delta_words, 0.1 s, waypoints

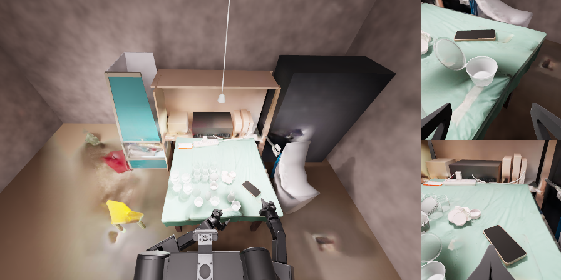R 371 1093 487, -19 16 97, 98 1 20, 0. L 122 1194 418, 75 35 56, 60 -1 -80, 79. Camera 1305, 1 72 69, 100 -2 0

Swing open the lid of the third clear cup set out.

done
